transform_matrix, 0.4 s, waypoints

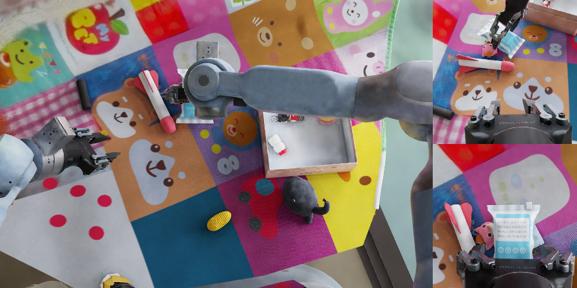R 560 18 36, 28 7 -96, -23 -96 -14, 90. L 466 213 127, 23 -48 -85, -93 -36 -4, 39. Camera 123 76 1198, 27 -7 -96, -24 -97 0
right matrix: 0.932 -0.225 0.284 0.560 -0.254 -0.965 0.071 0.018 0.258 -0.138 -0.956 0.036; gripper: 0.090
left matrix: 0.287 -0.931 0.226 0.466 -0.797 -0.363 -0.482 0.213 0.531 -0.041 -0.846 0.127; gripper: 0.039

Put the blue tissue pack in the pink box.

right matrix: 0.934 -0.223 0.280 0.559 -0.252 -0.965 0.073 0.018 0.254 -0.139 -0.957 0.034; gripper: 0.036
left matrix: 0.286 -0.931 0.226 0.466 -0.798 -0.362 -0.481 0.213 0.530 -0.043 -0.847 0.127; gripper: 0.038
